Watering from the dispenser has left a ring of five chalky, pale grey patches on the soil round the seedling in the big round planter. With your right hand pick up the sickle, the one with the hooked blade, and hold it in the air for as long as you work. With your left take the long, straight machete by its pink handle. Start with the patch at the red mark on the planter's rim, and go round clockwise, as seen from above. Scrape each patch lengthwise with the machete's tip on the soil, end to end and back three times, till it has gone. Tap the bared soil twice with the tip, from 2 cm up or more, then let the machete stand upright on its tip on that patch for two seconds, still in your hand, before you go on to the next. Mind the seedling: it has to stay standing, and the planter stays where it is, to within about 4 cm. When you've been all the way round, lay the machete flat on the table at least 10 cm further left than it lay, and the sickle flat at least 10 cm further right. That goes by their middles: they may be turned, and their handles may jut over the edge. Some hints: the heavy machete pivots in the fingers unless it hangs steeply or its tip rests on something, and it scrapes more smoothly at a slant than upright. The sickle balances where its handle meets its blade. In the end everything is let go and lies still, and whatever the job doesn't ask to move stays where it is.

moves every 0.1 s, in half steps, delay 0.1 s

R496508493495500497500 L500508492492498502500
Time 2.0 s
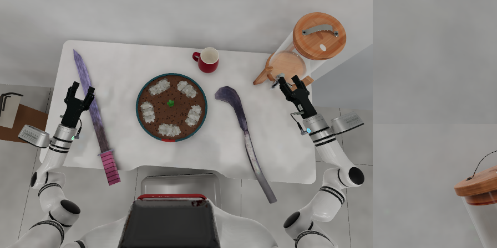C578 R584658322466511593588540527062e574638209 L414663317534488593590475464062e421640215

R495514487491500494500 L502516481484498501500
R492524479484498491500 L505530464472496504500
R490528473481498490500 L505540456462494506500
R488532470479498486500 L502542451460492506500
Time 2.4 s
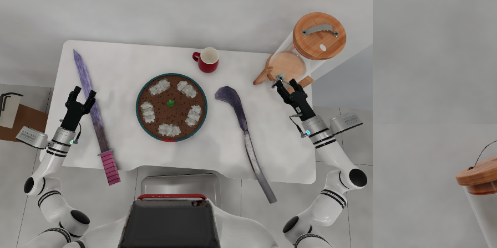C578 R583661320466519592589539525062e574638206 L415666313533502594590470469062e426641208

R487534466476498484500e509494455 L502542451460492506500e523492416
R487534466476498484500e515490456 L498540449459492509500
R490534463474498483500 L493540446459492509500
R490532463474498483500 L493538448461492510500
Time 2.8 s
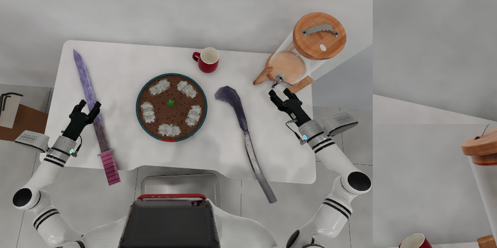C578 R579668312467540585592534519062e575637198 L416674303528533590592466484062e431640193

R489530466476496483500 L500536451461494508500e485480446
R487530466476496484500 L500532451461494508500e469480451
R484528464476496484500 L493532446461494510500
R486528464476496483500e522486487 L493530448461496510500
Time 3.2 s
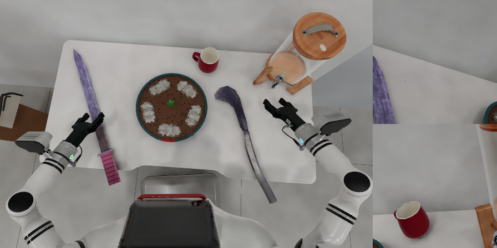C578 R576674306471557576595528515062e578635195 L417681293522558578594466498062e428637185

R486528464476496483500e525486493 L502530451459498509500e454488493
R486526464476494483500 L503526454461498508500e443488502
R486524464474494485500 L500524453461498510500
R485520466476496484500 L499522453461498510500
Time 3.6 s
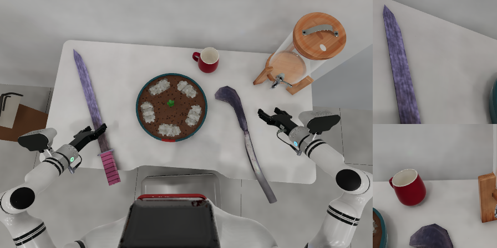C578 R574679299475571566597522513062e581633194 L418686284518577562595469510062e421635185

R485518468476496484500 L505520454461498508500e445496542
R483518469476494484500 L503520454462498506500e443494549
R485518468476494484500 L499518455463500508500
R483518469476494484500 L501516457461498508500
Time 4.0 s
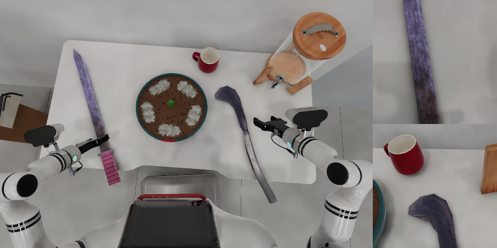C578 R571684291482585550598514512062e584633200 L418692273513593535595478522062e412635196

R485516468476494484500 L505516456460498506500
R485512468477494486500 L504514458462498506500
R486512472479496486500 L502514461464496505500
R490506484486496491500 L501508477476498505500
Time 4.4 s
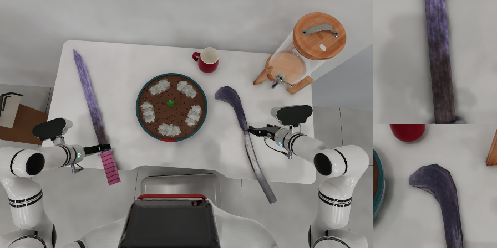C578 R568687285489593536599507512062e586632207 L419695264509599512595487530062e408635207

R491504488491496494500 L502506481482500504500e482488532
R495504487491500494500 L501506477482498502500e477486527
R495506487491498494500 L498504478482500502500
R494504493493498495500 L499504484484500503500
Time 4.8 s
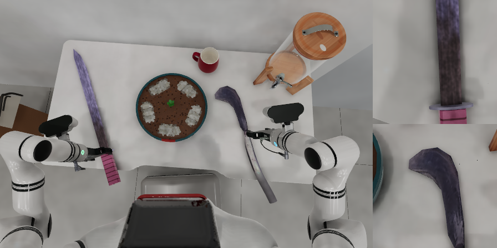C578 R567688282493596528599503513062e586632213 L420696259508600497594494532062e405633214

R496504493493500497500 L501504487488498502500
R494502493493498497500 L501502487490498502500e483486516
R494504491493498495500 L503504485488498500500e477482517
R496504489493498495500 L498502488488500500500
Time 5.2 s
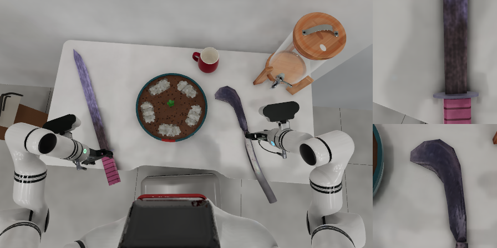C578 R566689280495597523599501513062e585632216 L420697256507599488594498534062e404632218

R496504493495500497500 L499502494492500502500
hold
Le490492502
Le490494500
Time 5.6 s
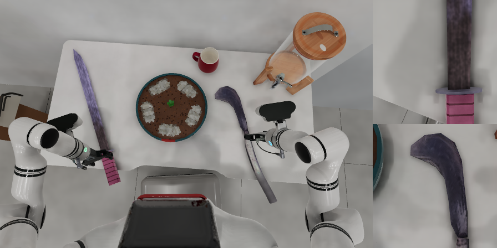C578 R565689279497598521599500514062e585632218 L420697255506598484594500534062e402631220

hold
hold
hold
hold
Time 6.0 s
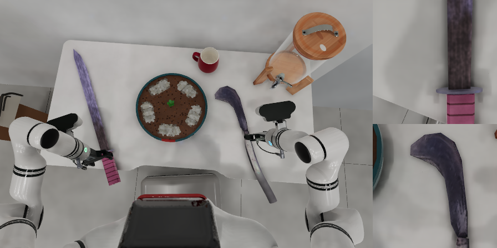C578 R565689279497598521599500514062e584632218 L420697255506598484594500534062e401630221

R499528506 L497512505
R499558515 L494522509
R498554511 L494520509
R498552511 L495522507
R497560515 L496530509e492494500
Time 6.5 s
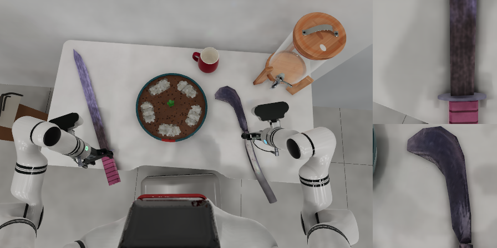C578 R565698281497598521599500514062e582633216 L419701256506598484594500535062e401630221

R498560511 L497532507e494496499
R498552511500502500500 L495530505
R500542510 L496528503
R497536507 L500528500
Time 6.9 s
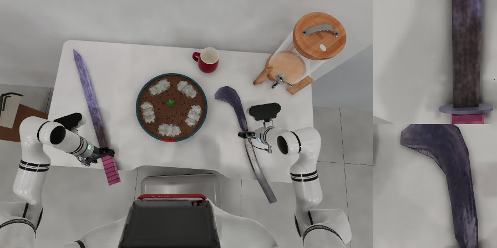C578 R565710284498598520599500513062e579635215 L418708258506599484594500534062e401630221

R497526507 L502526498
R497518505 L502526498
R499508504500500500460e509494504 L501522496
R501502504500500500460e513494503 L501520496
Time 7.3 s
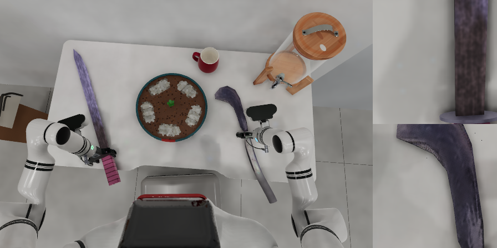C578 R564714284498598520599500512056e578636215 L418712258506599484594500534062e402631220

R503498504502500500460 L501514496
R500498502502500500470 L502510498
R500500502500500502478 L502506498500500500460
R500500502500500502478 L502504498500500500460
